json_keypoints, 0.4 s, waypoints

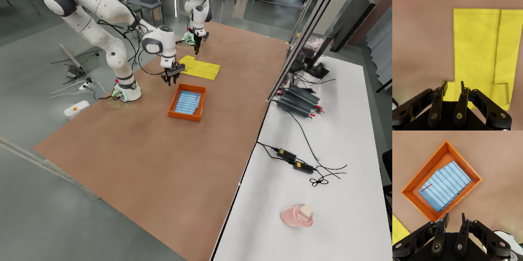R 321 -413 171, 1 1 -100, -39 -92 -1, 39. L 203 189 92, 0 -1 -100, 20 -98 1, 40. Camera 873 -1142 877, -24 53 -81, 88 48 5
{"right": {"points": [320.8, -414.3, 291.1, 333.1, -386.1, 171.4, 309.7, -440.7, 170.9]}, "left": {"points": [202.4, 190.1, 211.8, 208.6, 159.8, 92.0, 196.4, 218.5, 91.6]}}

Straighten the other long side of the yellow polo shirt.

{"right": {"points": [320.8, -414.3, 291.1, 333.3, -385.7, 171.4, 309.5, -441.1, 170.9]}, "left": {"points": [209.8, 188.8, 134.2, 215.2, 160.8, 13.8, 203.0, 219.3, 14.5]}}
